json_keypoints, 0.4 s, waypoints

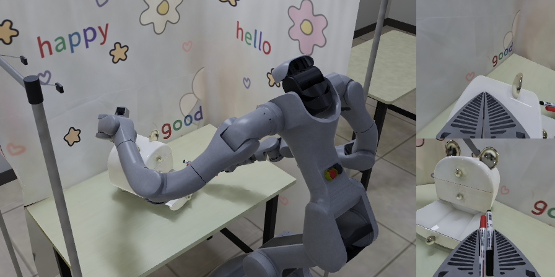R 437 29 111, 75 47 -47, 59 -79 16, 28. L 620 242 251, 52 -55 -66, -73 -69 0, 0. Camera -794 1015 1332, 63 -53 -56, -64 -77 0
{"right": {"points": [347.2, -27.4, 167.0, 423.0, 47.6, 106.9, 451.2, 10.0, 114.6]}, "left": {"points": [557.8, 307.2, 330.1, 613.0, 234.9, 251.2, 627.5, 248.6, 251.3]}}

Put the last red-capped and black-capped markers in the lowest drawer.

{"right": {"points": [353.8, 48.7, 188.4, 406.7, 125.7, 112.5, 423.0, 114.4, 115.0]}, "left": {"points": [557.8, 307.1, 330.2, 612.9, 234.8, 251.3, 627.4, 248.6, 251.3]}}
